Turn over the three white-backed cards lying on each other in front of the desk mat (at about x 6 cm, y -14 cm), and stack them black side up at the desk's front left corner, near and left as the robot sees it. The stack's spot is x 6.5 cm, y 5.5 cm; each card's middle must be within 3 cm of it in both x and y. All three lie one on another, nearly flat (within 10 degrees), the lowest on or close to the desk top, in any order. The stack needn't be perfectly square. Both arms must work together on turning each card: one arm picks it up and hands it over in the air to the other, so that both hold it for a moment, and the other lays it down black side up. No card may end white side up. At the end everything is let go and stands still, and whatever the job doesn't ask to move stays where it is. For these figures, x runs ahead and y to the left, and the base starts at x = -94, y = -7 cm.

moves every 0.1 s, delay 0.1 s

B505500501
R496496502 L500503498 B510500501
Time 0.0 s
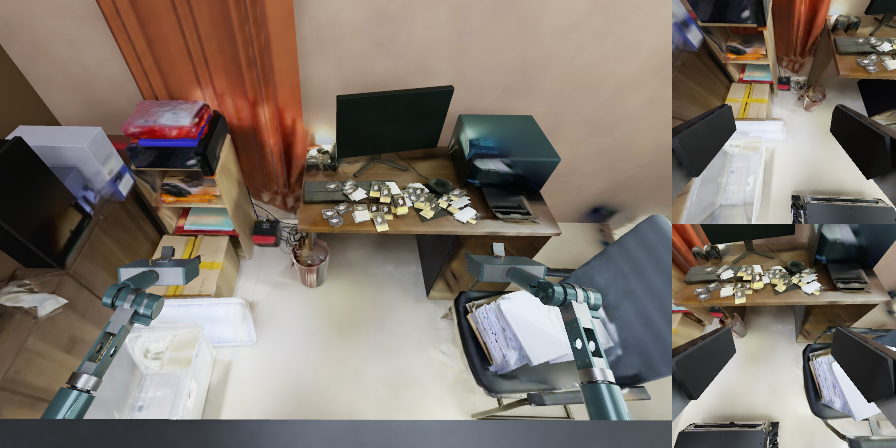C551 R602686373501567574600502497080e604641233 L392687371497569572600501502080e390641233 E500550

R496496502 L500503499 B515500500
R498497502 L500502499 B518500500
R497497502 L500502498 B519499500
R497498501 L501503498 B519499500
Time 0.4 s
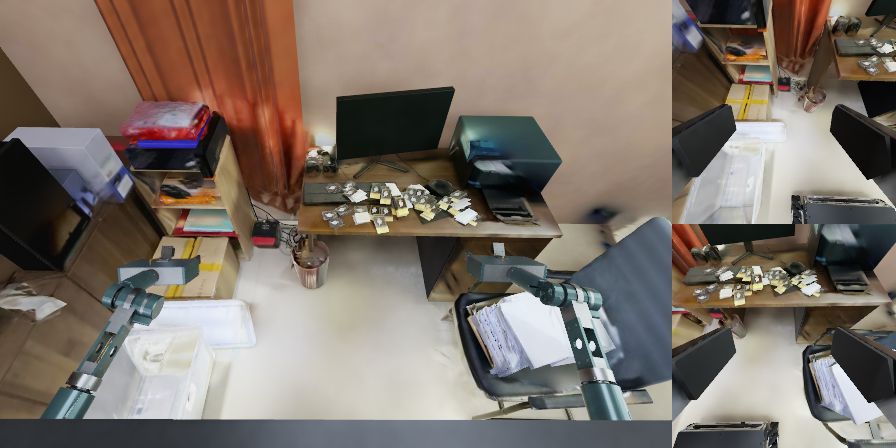C551 R602686373501567574600502497080e604641233 L392687371497569573600501502080e390641232 E500550

R499499501 L500502499 B520499500
B520499500
B520499500
B520499500
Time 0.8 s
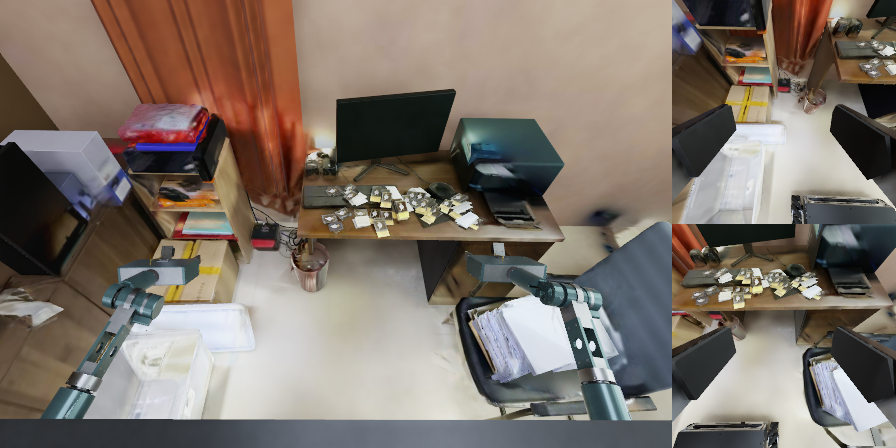C551 R602686373501567574600502497080e604641233 L392687371497569572600501502080e390641232 E500550

B519499500
B519499500
B519499500
B520499500
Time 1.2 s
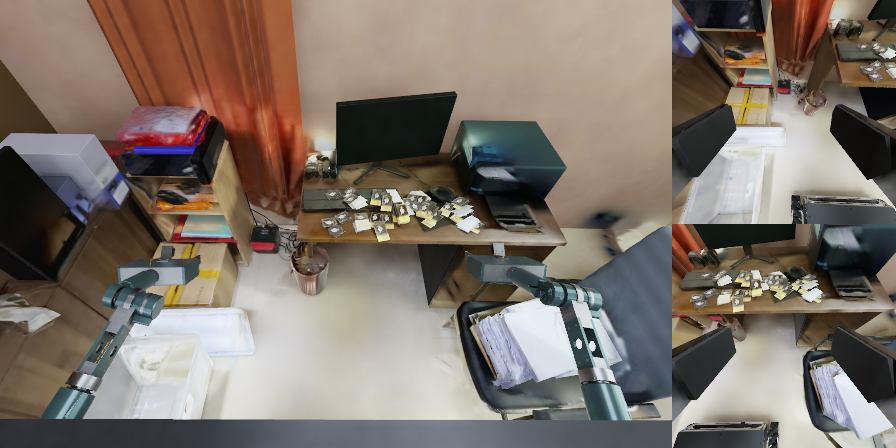C551 R602686373501567574600502497080e604641233 L392687371497569572600501502080e390641232 E500550

B520499500
B520499500
B520499500
B520499500
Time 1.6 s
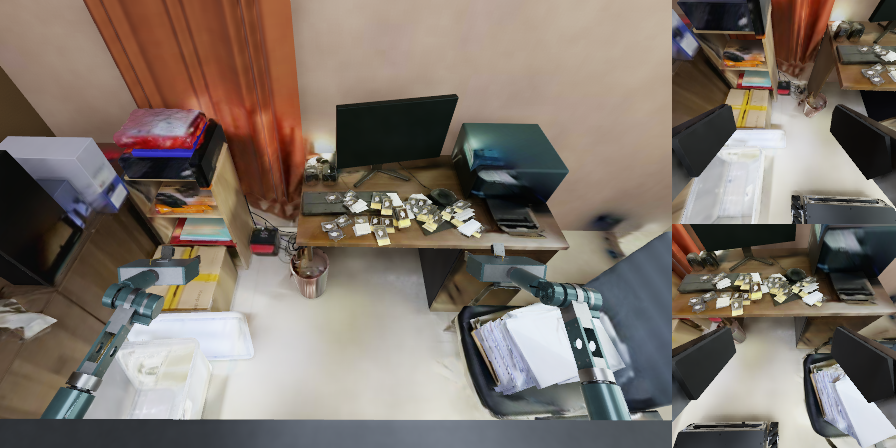C551 R602686373501567574600502497080e604641233 L392687371497569572600501502080e390641232 E500550

B520499500
B520499500
B519499500
B519499500
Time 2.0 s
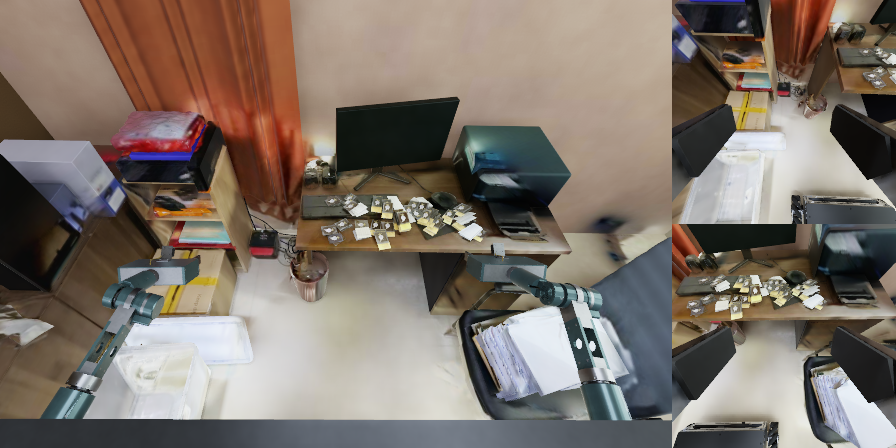C551 R602686373501567574600502497080e604641233 L392687371497569572600501502080e390641232 E500550

B519499500
B519499500
B520499500
B520499500
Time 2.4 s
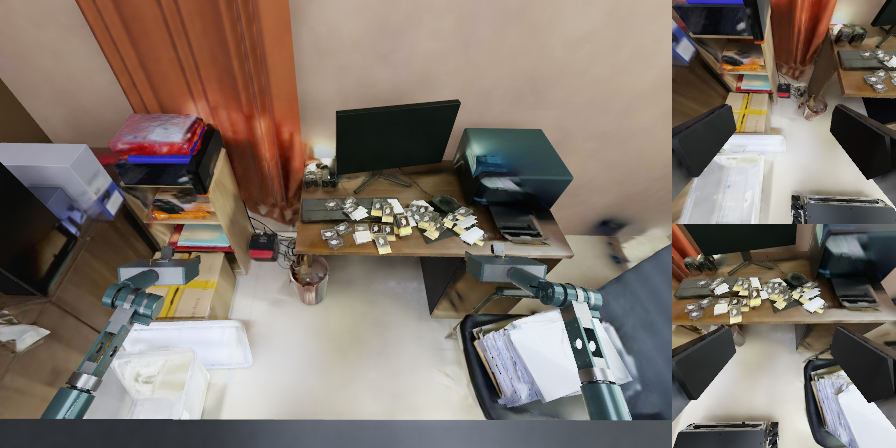C551 R602686373501567574600502497080e604641233 L392687371497569572600501502080e390641232 E500550

B520499500
B520499500
B520499500
B520499500
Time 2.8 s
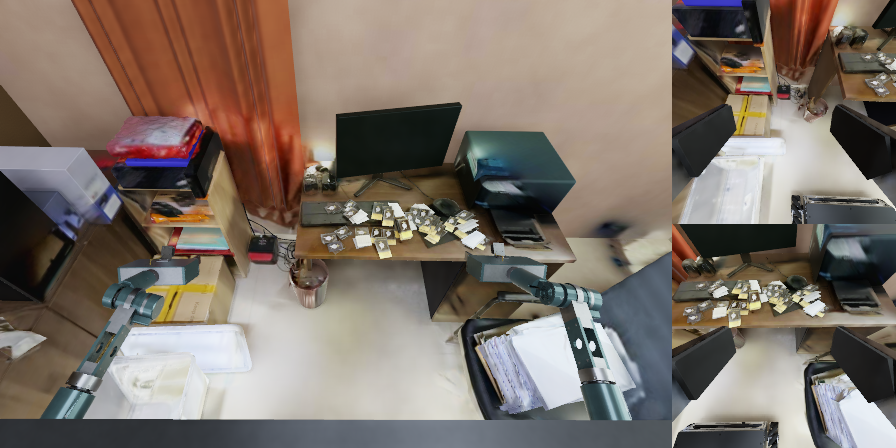C551 R602686373501567574600502497080e604641233 L392687371497569572600501502080e390641232 E500550

B520499500
B519499500
B519499500
B519499500
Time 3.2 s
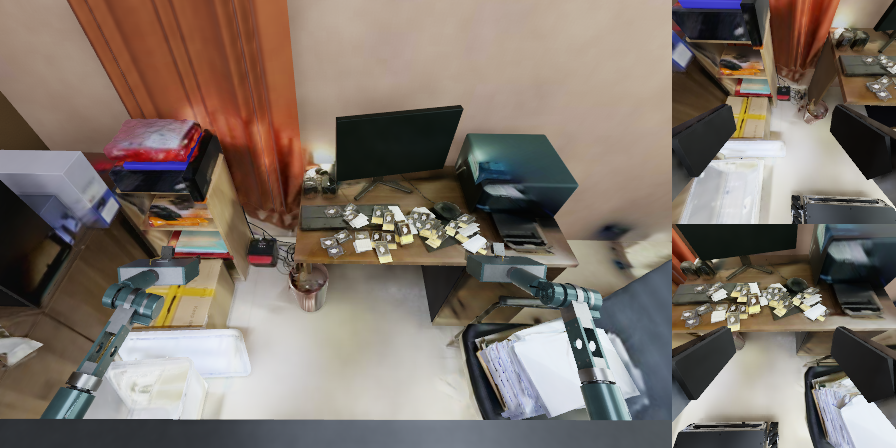C551 R602686373501567574600502497080e604641233 L392687371497569572600501502080e390641232 E500550

B520499500
B520499500
B520499500
B520499500
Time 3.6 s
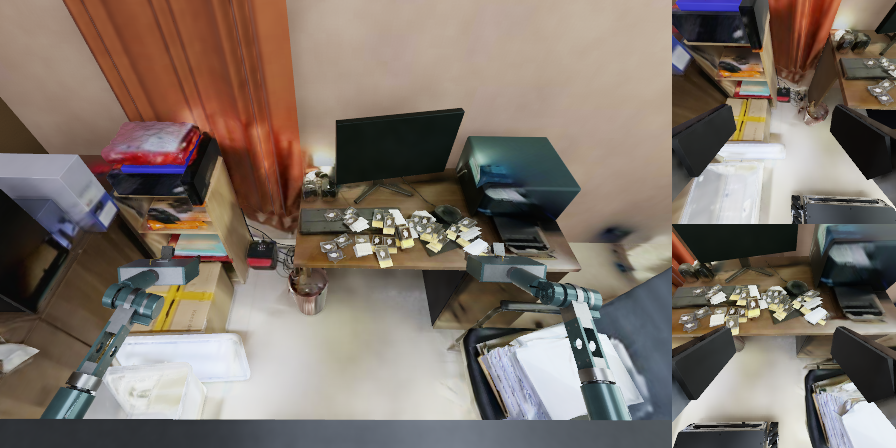C551 R602686373501567574600502497080e604641233 L392687371497569572600501502080e390641232 E500550

B519499500
B519499500
B519499500
B520499500
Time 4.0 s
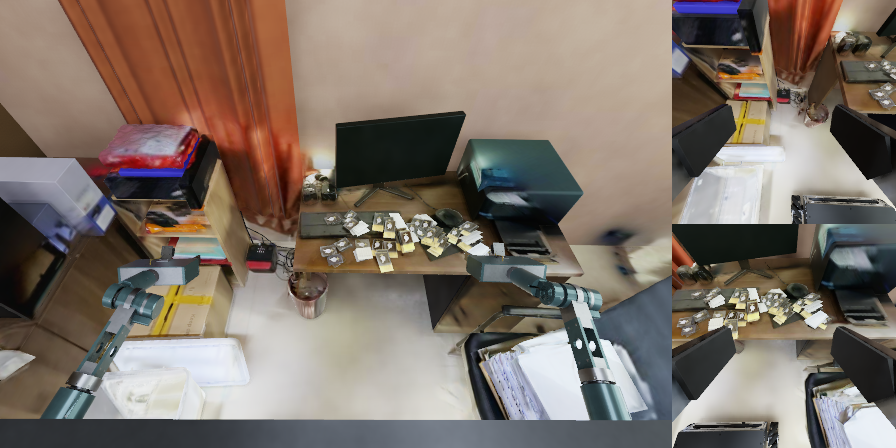C551 R602686373501567574600502497080e604641233 L392687371497569572600501502080e390641232 E500550

B520499500
B520499500
B520499500
B520498500
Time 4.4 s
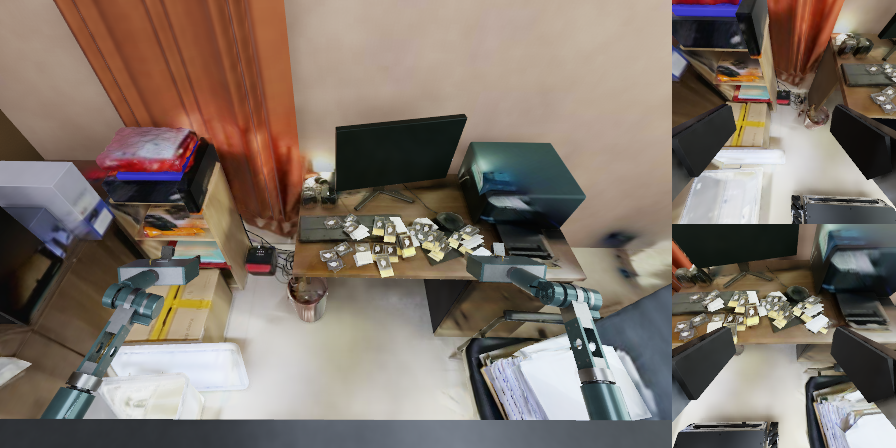C551 R602686373501567574600502497080e604641233 L392687371497569572600501502080e390641232 E500550

B520498500
B520499500
B519499500
B519499500
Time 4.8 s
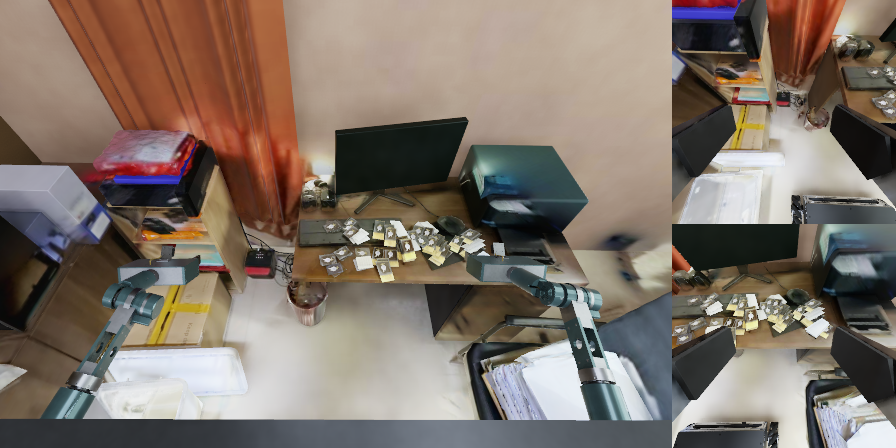C551 R602686373501567574600502497080e604641233 L392687371497569572600501502080e390641232 E500550

B519499500
B519499500
B520499500
B520499500
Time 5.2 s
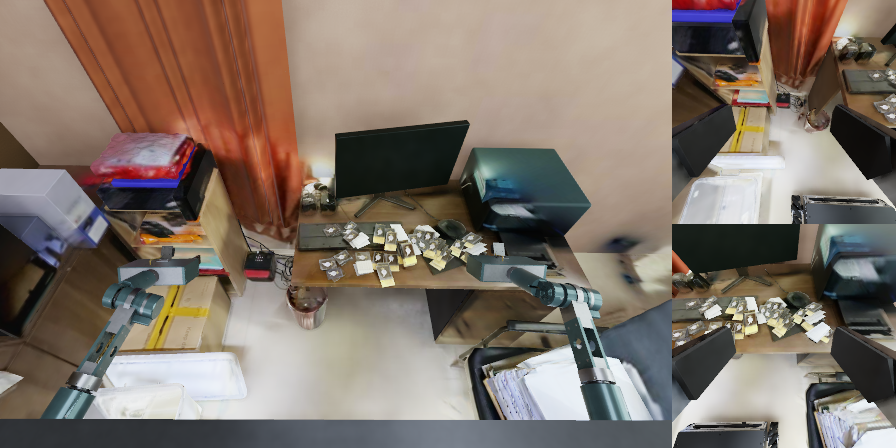C551 R602686373501567574600502497080e604641233 L392687371497569572600501502080e390641232 E500550

B520499500
B520499500
B520499500
B520499500
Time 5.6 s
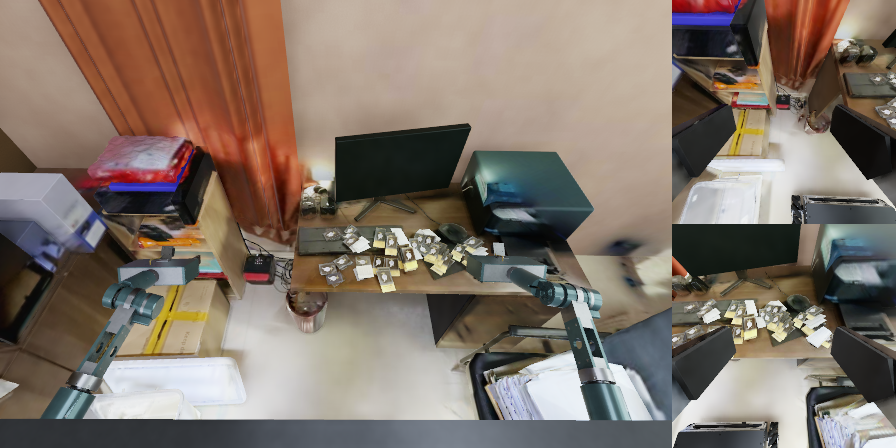C551 R602686373501567574600502497080e604641233 L392687371497569572600501502080e390641232 E500550

B520499500
B519499500
B519499500
B519499500
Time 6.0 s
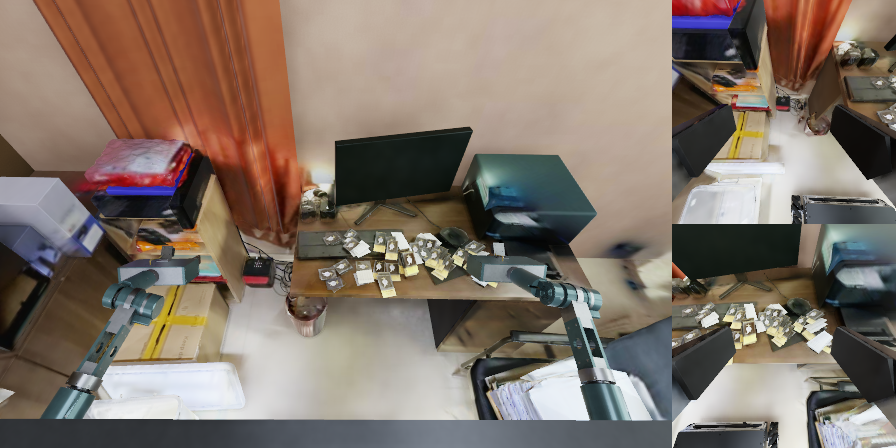C551 R602686373501567574600502497080e604641233 L392687371497569572600501502080e390641232 E500550

B520499500
B520499500
B520499500
B520499500
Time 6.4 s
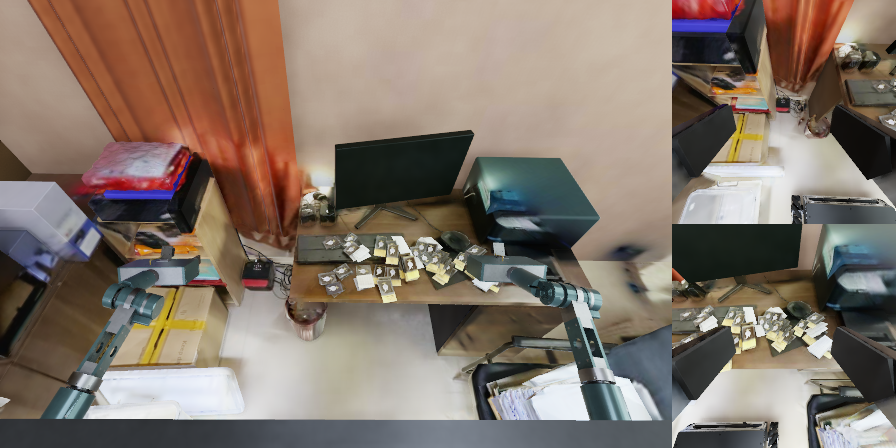C551 R602686373501567574600502497080e604641233 L392687371497569572600501502080e390641232 E500550

B519499500
B519499500
B519499500
B520499500
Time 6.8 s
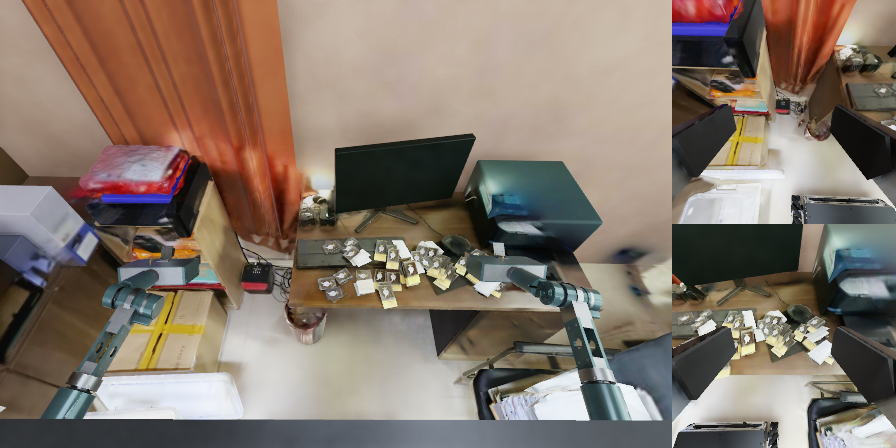C551 R602686373501567574600502497080e604641233 L392687371497569572600501502080e390641232 E500550

B520499500
B520499500
B520499500
B520499500
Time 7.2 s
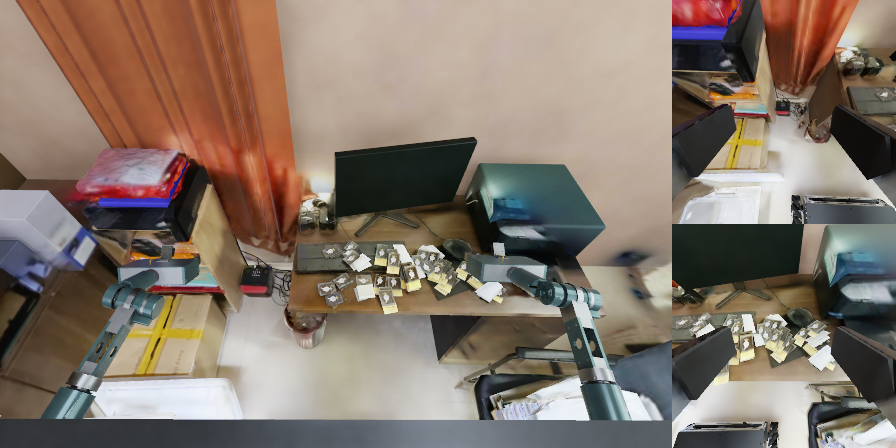C551 R602686373501567574600502497080e604641233 L392687371497569572600501502080e390641232 E500550

B520499500
B520498500
B519498500
B519499500
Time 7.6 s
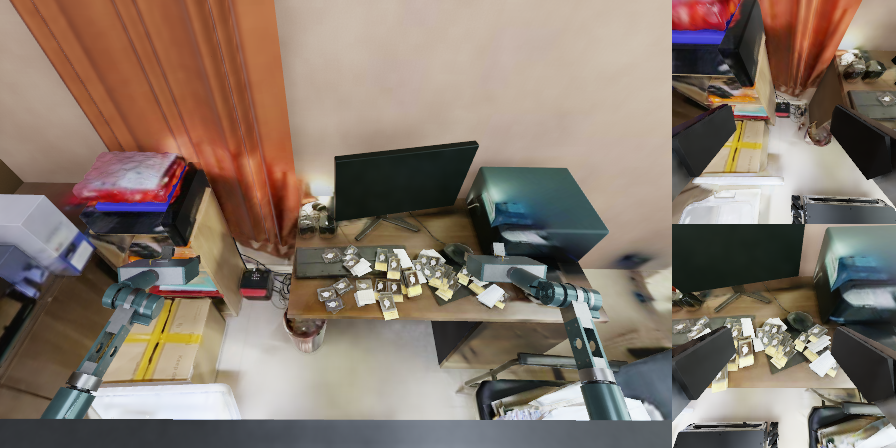C551 R602686373501567574600502497080e604641233 L392687371497569572600501502080e390641232 E500550

B519499500
B520499500
B520499500
B520499500
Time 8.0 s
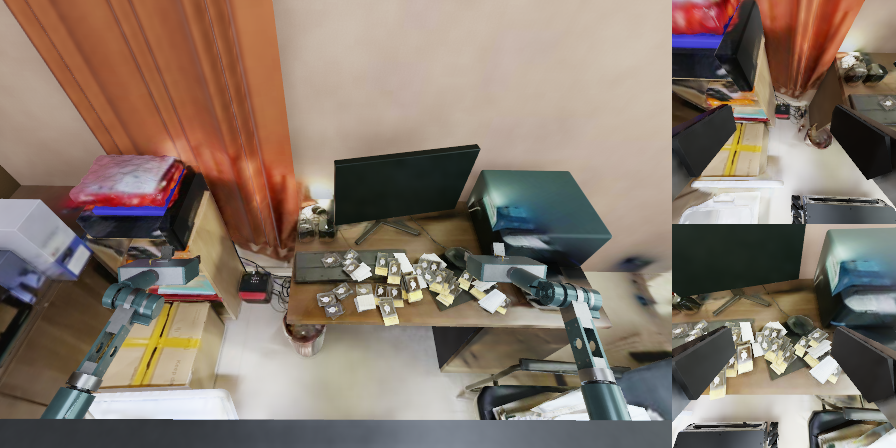C551 R602686373501567574600502497080e604641233 L392687371497569572600501502080e390641232 E500550

B520499500
B519499500
B519499500
B519499500
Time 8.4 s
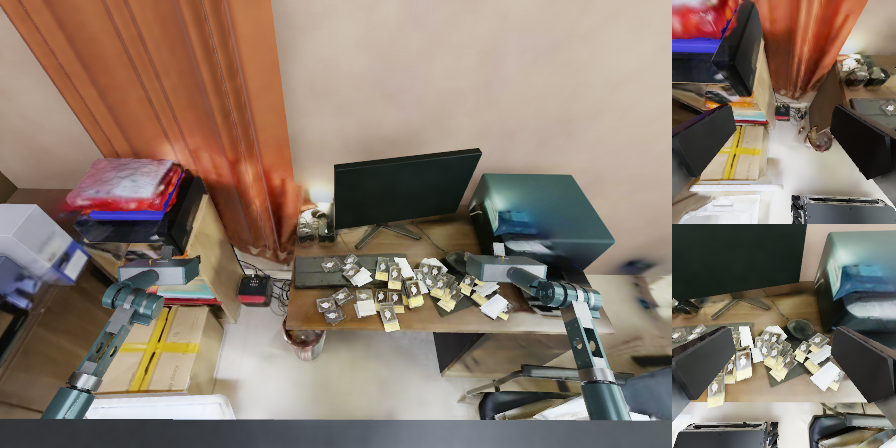C551 R602686373501567574600502497080e604641233 L392687371497569572600501502080e390641232 E500550

B520499500
B520499500
B520499500
B520499500
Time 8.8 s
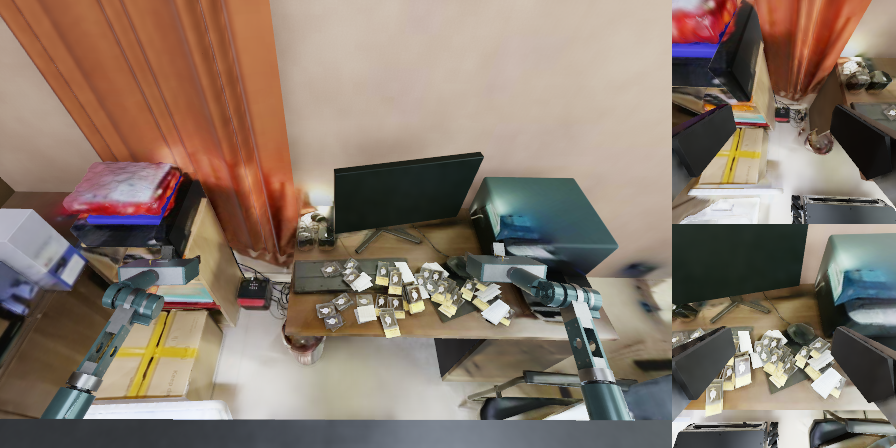C551 R602686373501567574600502497080e604641233 L392687371497569572600501502080e390641232 E500550

B520499500
B520499500
B520499500
B519499500
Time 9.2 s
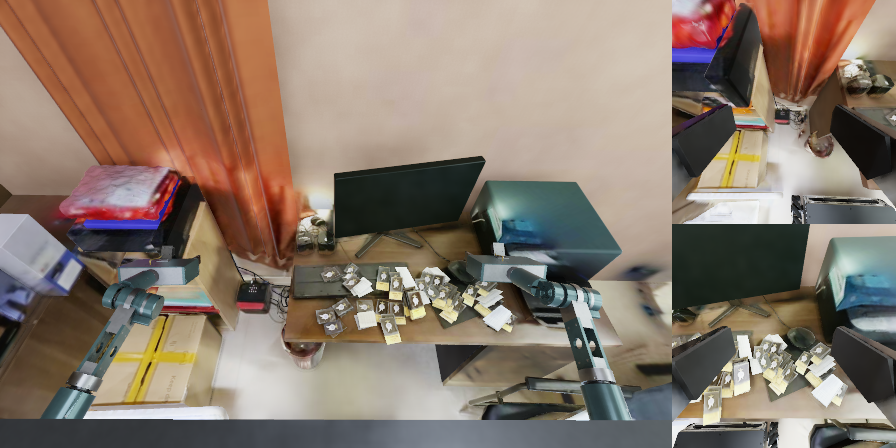C551 R602686373501567574600502497080e604641233 L392687371497569572600501502080e390641232 E500550

B519499500
B519499500
B520499500
B520499500
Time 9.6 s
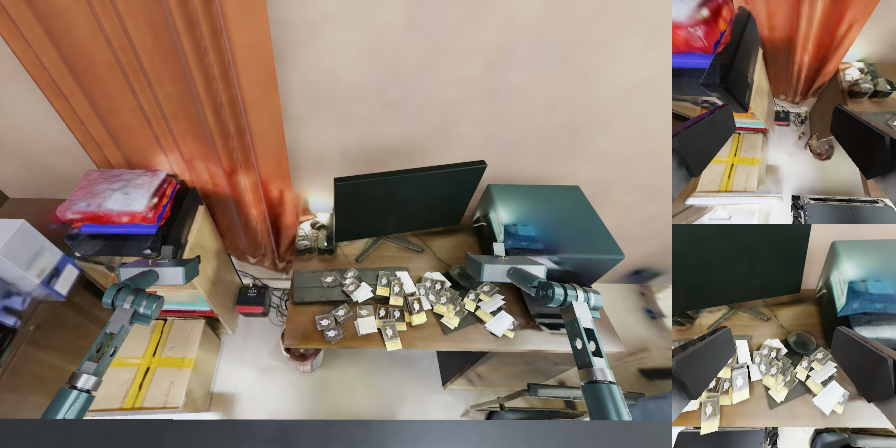C551 R602686373501567574600502497080e604641233 L392687371497569572600501502080e390641232 E500550

B520499500
B520499500
B519499500
B519499500
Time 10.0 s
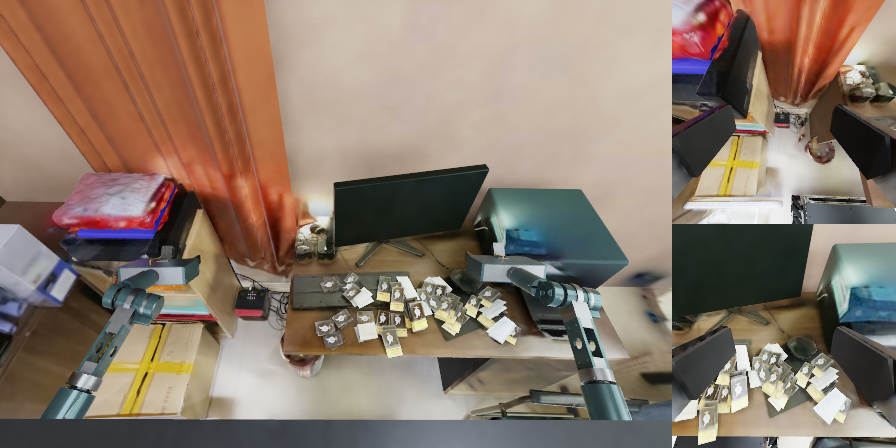C551 R602686373501567574600502497080e604641233 L392687371497569572600501502080e390641232 E500550

B519499500
B520499500
B520499500
B515499500
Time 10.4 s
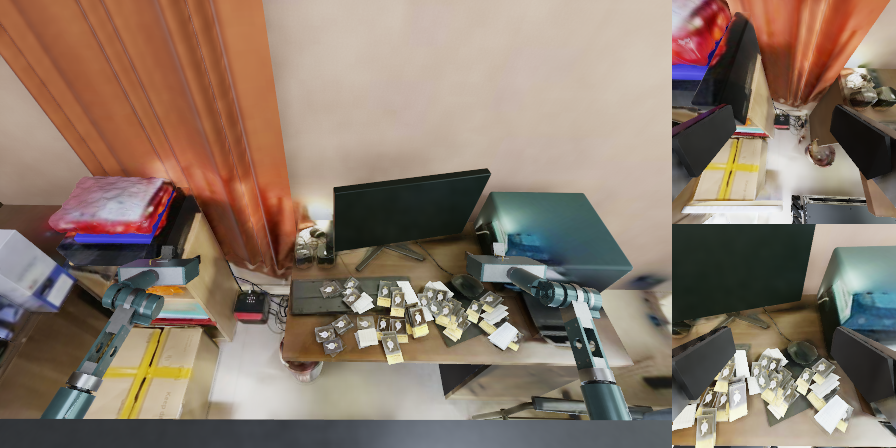C551 R602686373501567574600502497080e604641232 L392687371497569572600501502080e390641232 E500550

B510499500
B505499500
hold
hold
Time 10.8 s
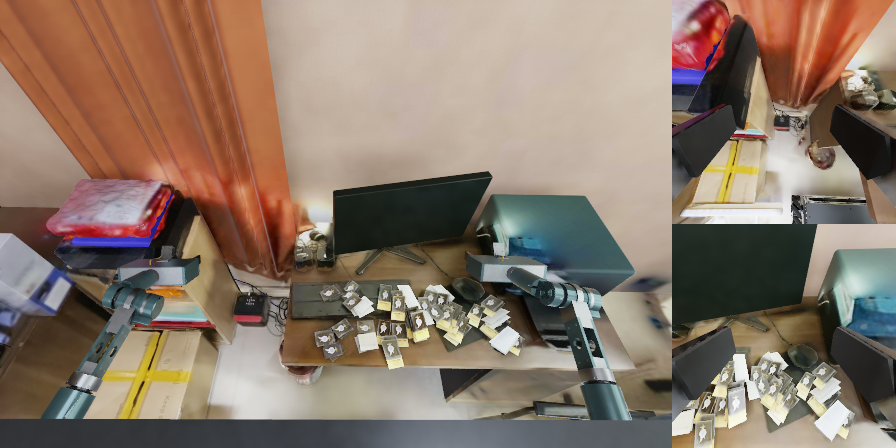C551 R602686373501567574600502497080e603641232 L392687371497569572600501502080e390641232 E500550

hold
R489500495499501501500
R479501489499503501500
R462502482498506503500
R449504475495508504500
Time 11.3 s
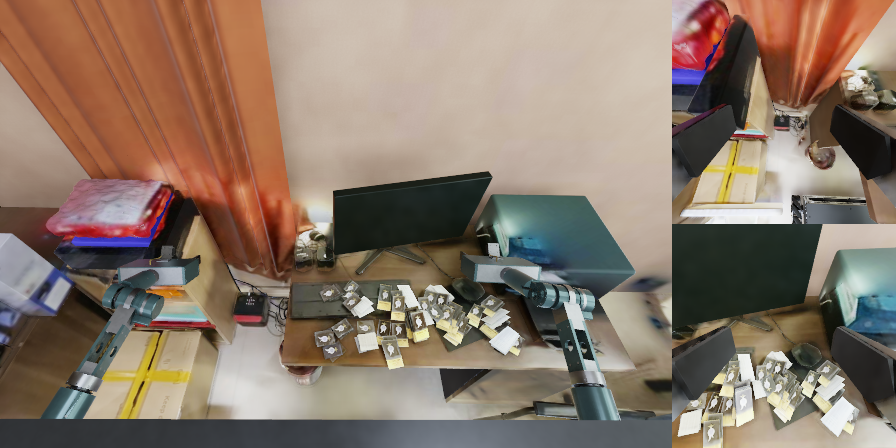C551 R596685370503568573600502494080e596641231 L392687371497569572600501502080e390641232 E500550

R444503474494510506500
R444503475494512507500
R446504476493515508500
R447504476492516509500e450481496
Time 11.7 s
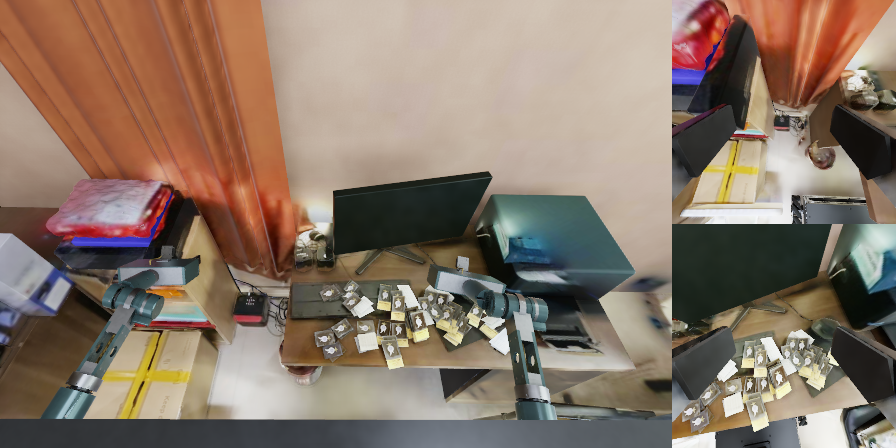C551 R574688359509575566597508477080e569637226 L392687371497569572600501502080e390641232 E500550

R449505478491518509500e462482502
R454504482491518508500
R456505484490519510500
R461505486490520509500e504502524
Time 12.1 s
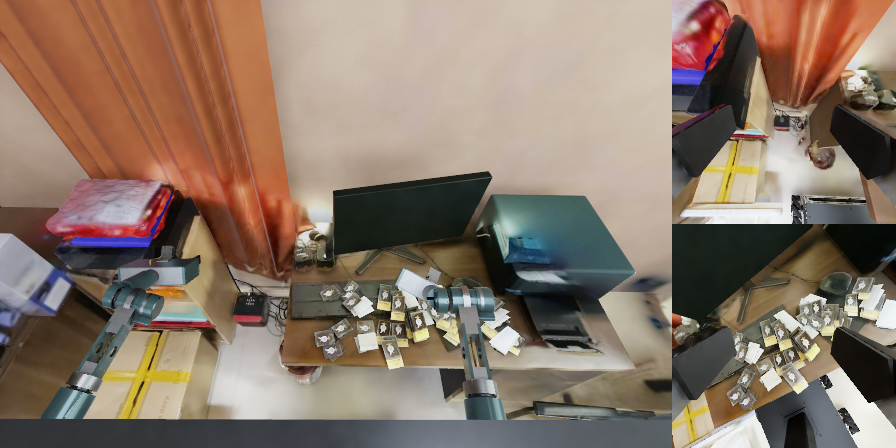C551 R552691348516586549582516445080e552630229 L392687371497569572600501502080e390641232 E500550

R466505489490520509500e507503529
R470505491490520509500
R472506492490520509500
R473506492489521509500e504498533
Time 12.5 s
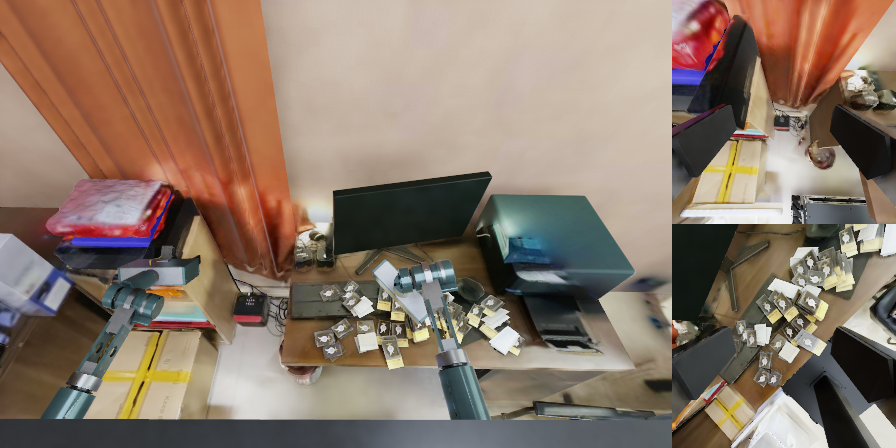C551 R539694343515594529558515420080e552629240 L392687371497569572600501502080e390641232 E500550

R477508494489521509500e506498534
R480509497490520509500
R481513496489521509500
R481515495489522510500e503494527
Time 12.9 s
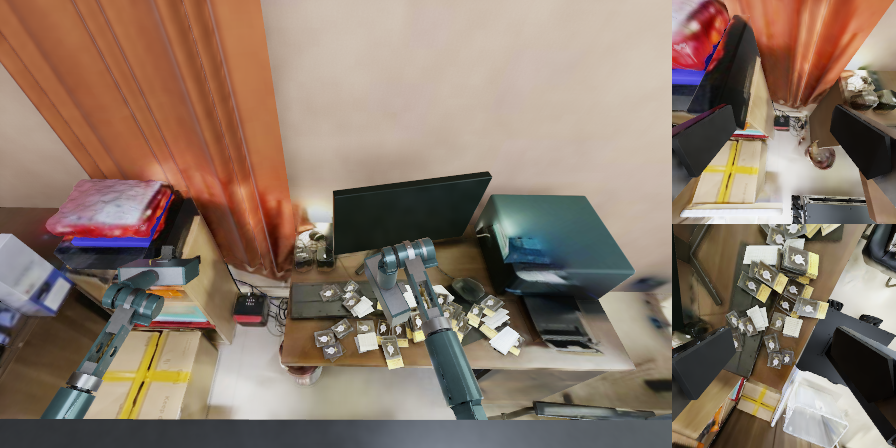C551 R530698340509599511532508406080e552628251 L392687371497569572600501502080e390641232 E500550

R487518498492516507500e508498521
R492521500495509504500
R496519500498504502500
R498516499e515505509
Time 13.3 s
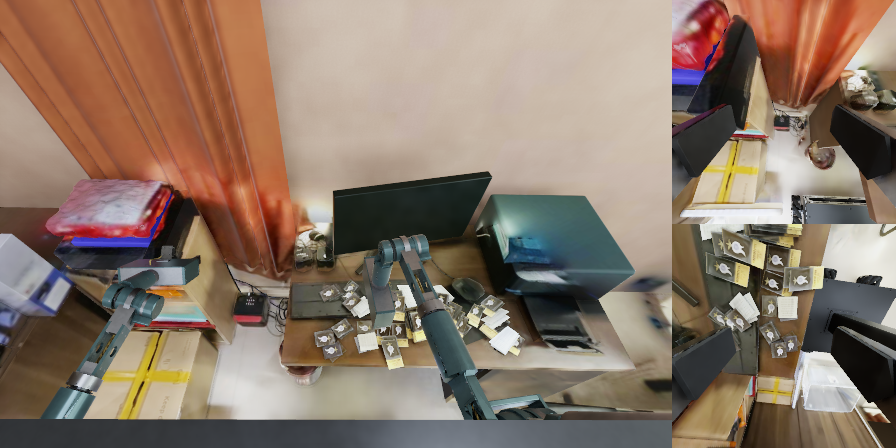C551 R524707339500600500511500401080e554626259 L392687371497569572600501502080e390641232 E500550

R499509499e515505508
R504503501
hold
hold
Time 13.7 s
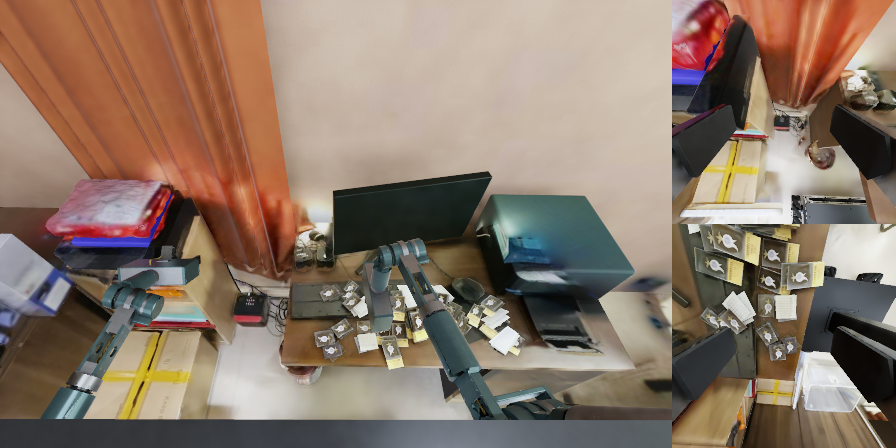C551 R524709338500600499511499401080e557628261 L392687371497569572600501502080e390641232 E500550

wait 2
R500507500e499506501 L500507500e500507500
R500514500e499513501 L501514500e500514500
R500518500e500517501 L500518500e500518500
R500518500e500518501 L500518500e500518500
R500518500e500518501 L500518500e500519500
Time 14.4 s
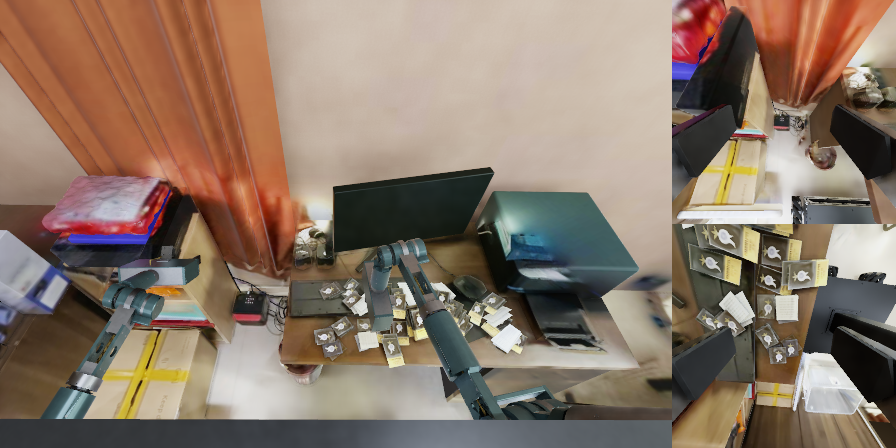C551 R524709339500600500511500401080e557627261 L392688371497569572600501502080e390641232 E500550

R500518500e500518501 L500518500e500519500
R500518500e500518501 L500518500e500518500
R500518500e499517501 L500518500e500518500
R500518500e499517501 L500518500e500518500
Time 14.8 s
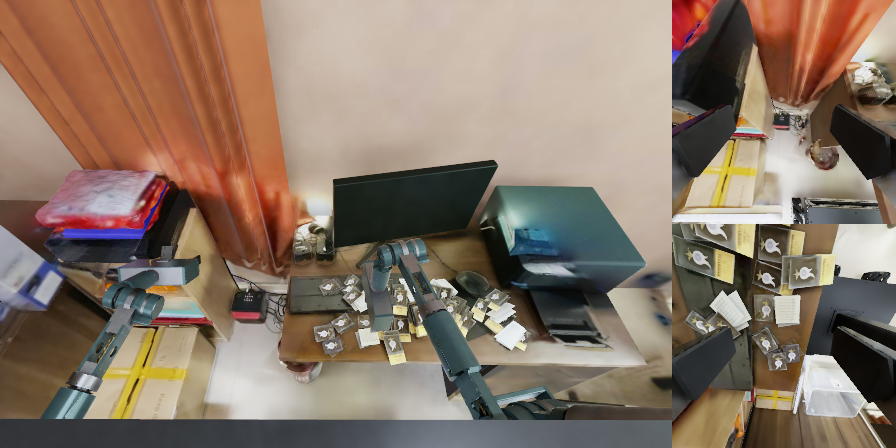C551 R524709339500600500511500401080e557627261 L392688371497569572600501502080e390641232 E500550

R500518500e500518501 L500518500e500518500
R500518500e500518501 L500518500e500519500
R500518500e499518501 L500518500e500518500
R500518500e499517501 L500518500e500518500
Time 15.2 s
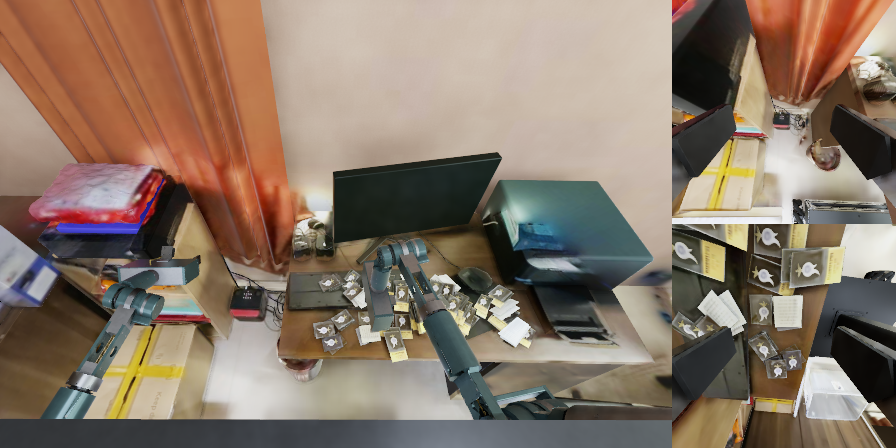C551 R524709339500600500511500401080e557627261 L392688371497569572600501502080e390641232 E500550

R500518500e500518501 L500518500e500518500
R500518500e500518501 L500518500e500518500
R500518500e500518501 L500518500e500518500
R499518500e500518501 L500518500e500518500
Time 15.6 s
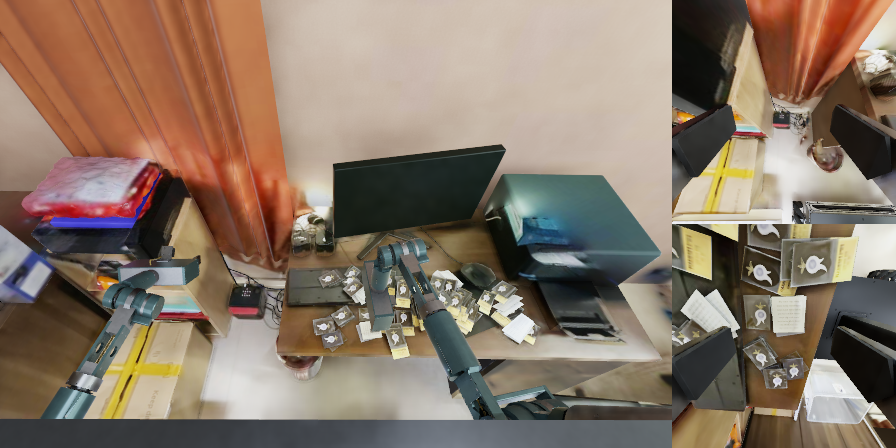C551 R524709339500600500511500401080e557627261 L392688371497569572600501502080e390641232 E500550

R500518500e499518501 L500518500e500518500
R500518500e499518501 L500518500e500518500
R500518500e500518501 L500518500e500518500
R500518500e500518501 L500518500e500518500
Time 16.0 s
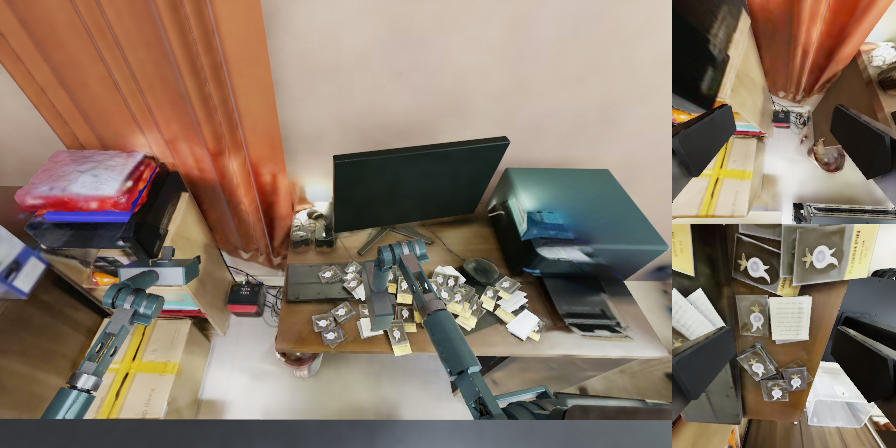C551 R524709339500600500511500401080e557627261 L392688371497569572600501502080e390641232 E500550

R500518500e499518501 L500518500e500518500
R500512500e499512501 L499512500e500512500
R499506500e500506501 L500506500e500506500
R500503500e500503501 L500503500e500504500
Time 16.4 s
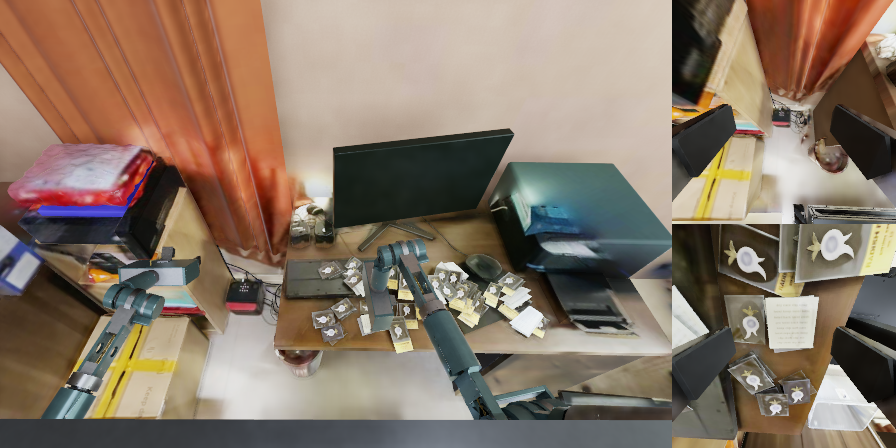C551 R524709339500600500511500401080e557627261 L392688371497569572600501502080e390641232 E500550

R500503500e499504501 L500502500e500505500
R500503500e499505500 L500502500e499506500
R500503500e499504501 L500503500e500505500
R500502500e499503501 L500503500e500504500
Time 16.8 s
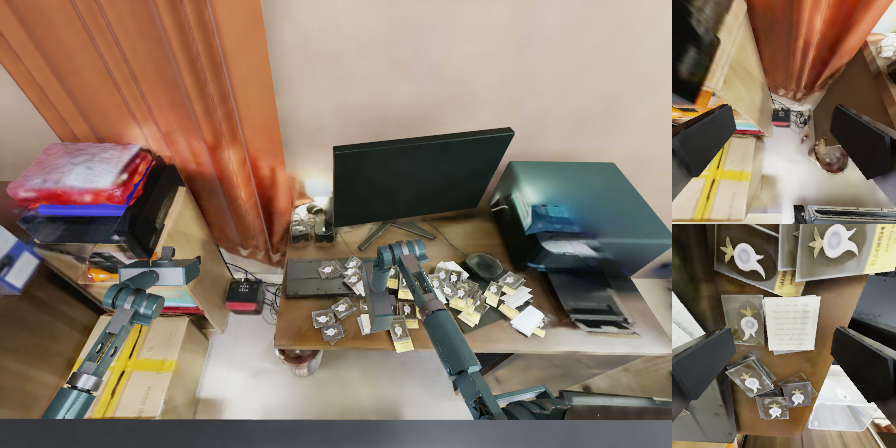C551 R524709339500600500511500401080e557627261 L392688371497569572600501502080e390641232 E500550

R499503500e499504501 L500503500e500505500
R500503499e499505501 L500503500e500506500
R500503500e500504501 L500503500e500505500
R500503500e500503501 L500503500e500503500
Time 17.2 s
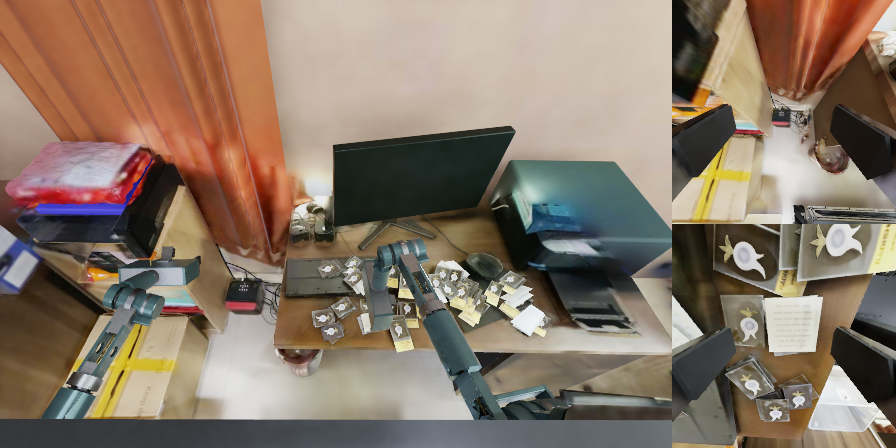C551 R524709339500600500511500401080e557627261 L392688371497569572600501502080e390641232 E500550

R500503500e499504501 L500503500e500504500
R500503500e499505501 L500503500e499505500
R500503500e499506501 L500503500e499506500
R500504500e499504501 L500503500e500505500
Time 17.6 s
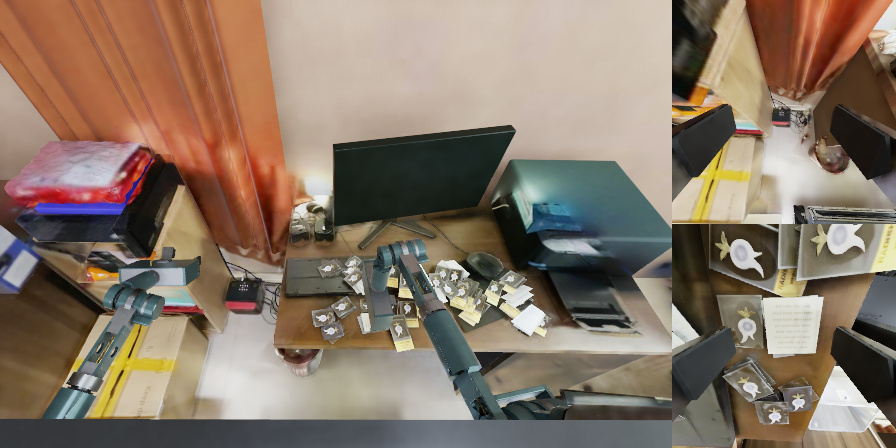C551 R524709339500600500511499401080e557627261 L392688371497569572600501502080e390640232 E500550

R500503499e499503501 L500503500e500504500
Re499503501 Le500504500
Re499503501 Le500504500
Re499503501 Le500504500
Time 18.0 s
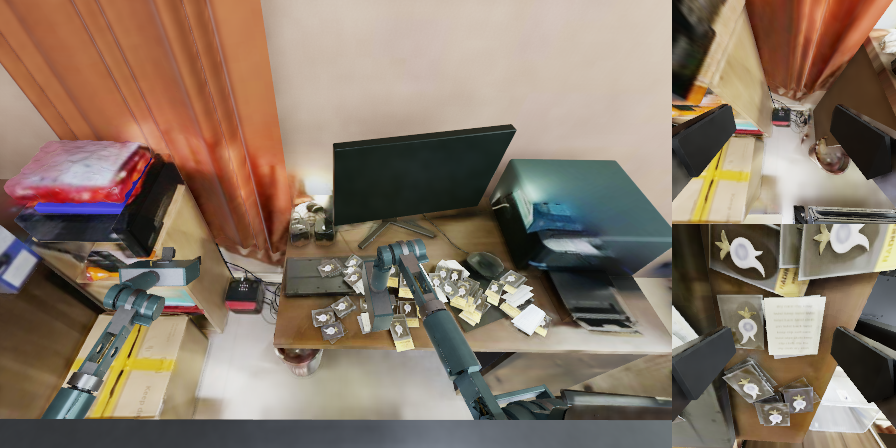C551 R524709339500600500511500401080e557627261 L392689371497569572600501502080e390641232 E500550

Re499503501 Le500504500
Re499503501 Le499504500
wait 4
R502503496500500499486
R504507492499500499486
R503509493499500500495e517507502
R502510497e521507507
